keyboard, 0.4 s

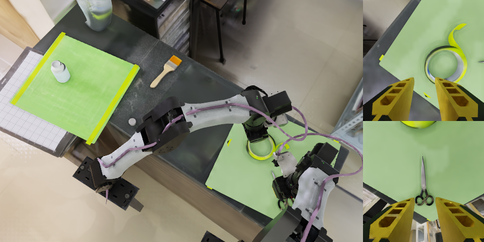R 324 950 144, 0 100 0, 95 0 30, 38. L 242 947 335, 24 97 7, 26 1 -97, 39. Camera 1009, 0 93 36, 100 0 0

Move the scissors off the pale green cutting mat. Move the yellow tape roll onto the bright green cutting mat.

R> x1 L> x1
